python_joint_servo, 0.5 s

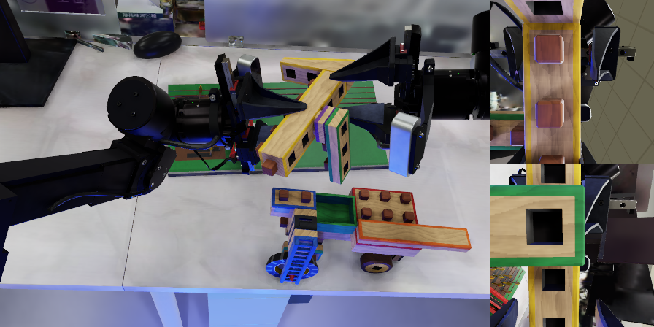R joints 5 95 97 -49 -69 -130, 368 -104 325, 14 95 -27, 17 25 95, 51. L joints -30 108 69 75 62 -128, 329 -51 316, -9 -96 27, 17 25 95, 31. Camera -10 8 700, 57 0 -82, 7 -100 5
right.servo_j([0.092, 1.663, 1.691, -0.847, -1.197, -2.262])
right.gripper.move(0.051)
left.servo_j([-0.517, 1.888, 1.206, 1.301, 1.082, -2.229])
left.gripper.move(0.031)

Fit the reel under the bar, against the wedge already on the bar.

right.servo_j([0.131, 1.663, 1.664, -0.755, -1.151, -2.192])
left.gripper.move(0.000)
